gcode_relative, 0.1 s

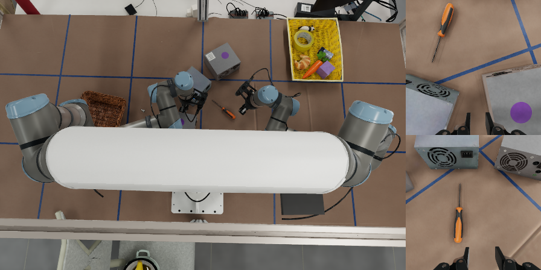R 405 -232 100, 16 19 -97, 76 -65 0, 46. L 393 63 130, 0 0 -100, -93 37 0, 26. Camera -147 -9 1627, 25 -1 -97, 1 -100 1

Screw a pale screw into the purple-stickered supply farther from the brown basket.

T1 G91 G1 X-2.8 Y11.2 Z-4.6 A0.0 B0.0 C0.0 S46.2
T2 G91 G1 X0.0 Y22.2 Z-9.4 A0.0 B0.0 C1.9 S26.6
